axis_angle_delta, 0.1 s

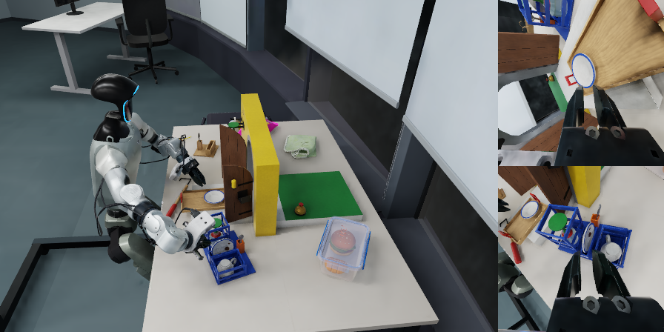R 300 -350 124, 47 58 -67, 59 -77 -24, 14. L 276 -17 88, 58 -50 -64, -48 43 -77, 13. Camera 367 -1108 909, 6 82 -57, 100 -8 0

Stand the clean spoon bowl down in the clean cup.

right position: 0.0 0.2 0.2; rotation: 0.96 -0.19 0.23 0.6; gripper: 1.5
left position: 0.0 0.0 0.0; gripper: 1.5
